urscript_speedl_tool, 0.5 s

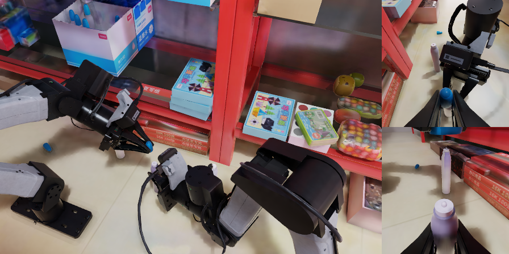R -87 659 449, -71 22 66, 68 -1 73, 22. L -101 564 460, 85 46 -27, -30 1 -95, 15. Camera 736, 0 74 68, 100 0 0

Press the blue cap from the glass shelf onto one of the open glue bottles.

speedl(in_tool([0.000, -0.001, 0.000, 0.00, 0.00, 0.00]), a=5) # right
rq_move(255) # right
speedl(in_tool([-0.006, 0.002, 0.008, -0.01, 0.00, -0.01]), a=5) # left
rq_move(255) # left
